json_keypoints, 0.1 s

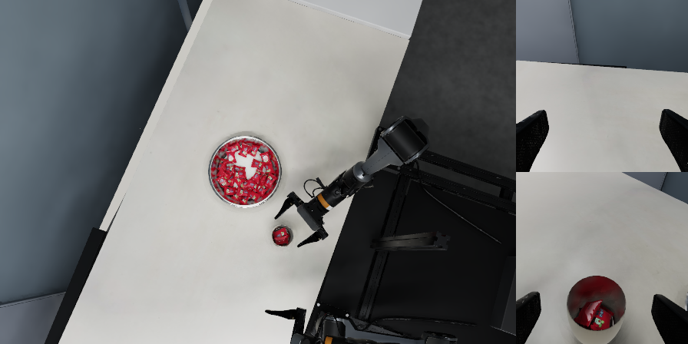R 211 65 109, 45 76 -47, 86 -51 0, 99. L 190 335 339, 92 12 -37, 13 -99 -1, 100. Camera 282 164 1463, 6 -16 -98, -93 -35 0
{"right": {"points": [156.3, -26.1, 165.5, 159.8, 95.2, 109.0, 261.6, 34.1, 108.9]}, "left": {"points": [79.7, 320.2, 383.7, 197.8, 275.3, 338.9, 182.5, 394.1, 339.5]}}

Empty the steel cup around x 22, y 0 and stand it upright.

{"right": {"points": [160.3, -18.6, 141.0, 163.9, 104.4, 87.7, 266.7, 42.8, 87.3]}, "left": {"points": [79.6, 320.3, 383.7, 197.8, 275.4, 339.0, 182.4, 394.2, 339.6]}}
